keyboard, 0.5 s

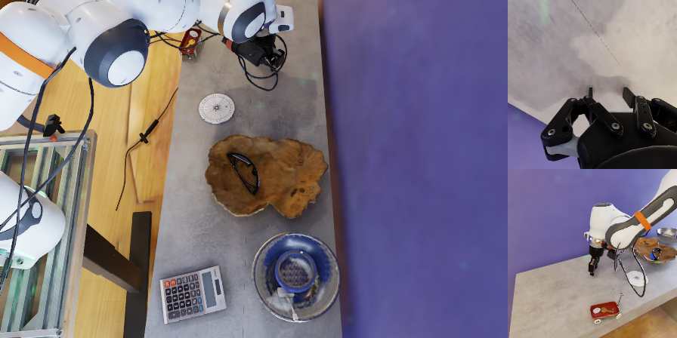R 35 924 844, 10 99 9, -72 1 69, 61. Camera 937, 0 89 45, 100 0 0

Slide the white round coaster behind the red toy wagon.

> a43 r35 s49 k2 j2 x1
